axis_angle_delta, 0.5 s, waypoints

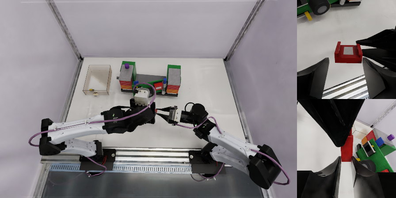R 179 -27 219, 18 98 -1, 83 -14 53, 20. L 165 22 246, 76 -37 -54, -29 -93 23, 64. Camera -173 12 956, 50 1 -87, 2 -100 -1

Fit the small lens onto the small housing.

right position: 0.0 0.0 -0.1; rotation: -0.66 0.75 0.00 0.3; gripper: 0.0
left position: 0.5 -0.8 -0.4; rotation: 0.18 -0.45 -0.88 1.0; gripper: 6.5
